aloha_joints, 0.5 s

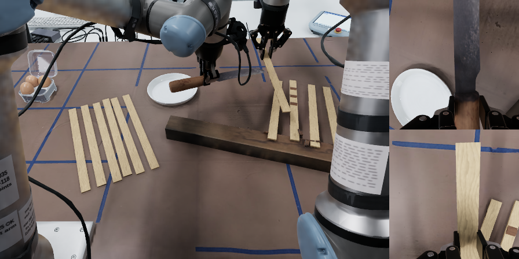R joints 91 -62 84 -113 -90 -4, 662 -228 128, -1 0 -100, 9 -100 -1, 23. L joints -121 -111 -100 -46 102 43, 517 -21 140, 29 7 -95, -91 -29 -30, 30. Camera -149 -14 601, 70 3 -71, 2 -100 -3
[-2.109, -1.936, -1.745, -0.801, 1.788, 0.750, 0.34, 1.593, -1.082, 1.473, -1.977, -1.574, -0.074, 0.27]

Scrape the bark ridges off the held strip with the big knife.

[-1.880, -2.019, -1.576, -1.118, 1.623, 0.148, 0.00, 1.593, -1.082, 1.473, -1.977, -1.574, -0.074, 0.00]
